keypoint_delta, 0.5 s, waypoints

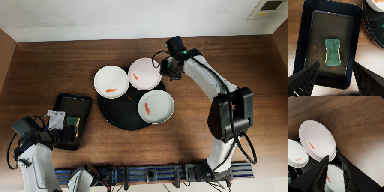R 103 694 397, -20 94 29, 96 25 -13, 34. L -342 705 118, 0 91 42, 100 0 1, 76. Camera 791, 0 93 37, 100 0 0

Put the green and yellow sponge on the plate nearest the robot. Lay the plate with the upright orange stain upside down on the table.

R489539507507504494494501495 L491540504492500501504500499
